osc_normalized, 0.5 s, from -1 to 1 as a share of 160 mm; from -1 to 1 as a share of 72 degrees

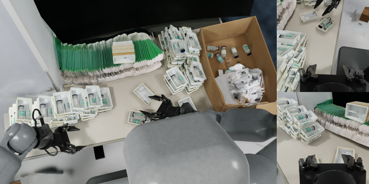R 445 -102 65, 59 64 -49, 73 -68 -1, 74. L 347 185 107, 10 -59 -80, -99 -17 0, 74. Camera -18 38 1350, 38 -9 -92, -23 -97 0

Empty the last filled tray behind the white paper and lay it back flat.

[-0.257, -0.024, 0.001, -0.002, -0.002, 0.164, -0.68, 0.000, 0.000, 0.000, 0.000, 0.000, 0.000, -0.68]
